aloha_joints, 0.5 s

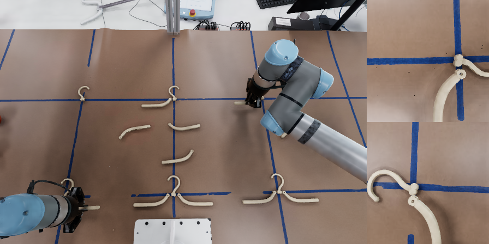R joints 48 -62 84 -80 121 139, 562 -326 46, 0 0 -100, -100 -3 0, 11. L joints -7 -86 -124 -106 -94 186, 169 302 46, 0 0 -100, 100 -4 0, 11. Camera 190 -22 798, 36 -3 -93, -3 -100 2
[-0.119, -1.498, -2.171, -1.852, -1.648, 3.250, 0.13, 0.837, -1.084, 1.473, -1.388, 2.103, 2.433, 0.12]

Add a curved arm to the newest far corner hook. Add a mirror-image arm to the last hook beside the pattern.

[-0.109, -1.489, -2.164, -1.867, -1.641, 3.249, 0.01, 0.835, -1.070, 1.451, -1.379, 2.102, 2.439, 0.00]
